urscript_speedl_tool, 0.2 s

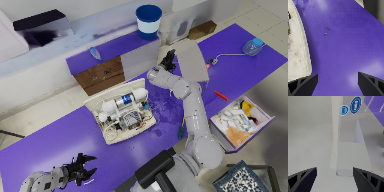R 217 777 768, 58 -5 81, 8 100 0, 46. L -268 845 23, 54 79 29, 3 33 -94, 58. Camera 1018, 0 89 46, 100 0 0

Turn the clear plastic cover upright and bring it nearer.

speedl(in_tool([0.123, 0.003, -0.009, -0.01, 0.71, 0.02]), a=5) # right
rq_move(126) # right
speedl(in_tool([0.000, 0.000, 0.000, 0.00, 0.00, 0.00]), a=5) # left
rq_move(90) # left
